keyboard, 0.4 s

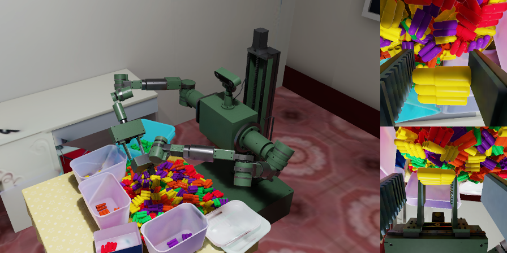R -246 1091 1373, 38 70 -61, 80 9 59, 62. L -208 1134 1302, -33 87 37, -82 -8 -57, 42. Base. Camera 1306, 0 56 83, 100 0 0

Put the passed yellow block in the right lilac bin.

R> r1 s6 k1 e1 l1 x1 L> x13
